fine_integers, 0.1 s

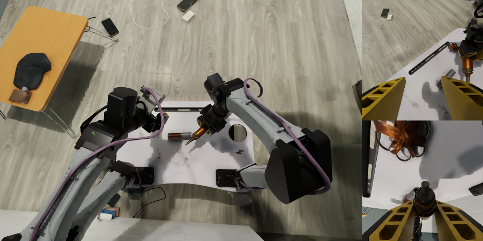R 195 -77 74, -28 27 -92, -75 -66 3, 29. L 238 108 170, 53 -41 -74, -59 -80 2, 65. Camera 55 5 717, 26 2 -97, 3 -100 -2
19511,-7710,7445,-26921,12207,5599,2934,23840,10760,17011,25883,-8405,9884,6504

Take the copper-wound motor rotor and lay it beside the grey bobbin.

17423,-9260,5460,-26495,12090,5958,0,24201,12417,16409,26811,-8174,9115,6626
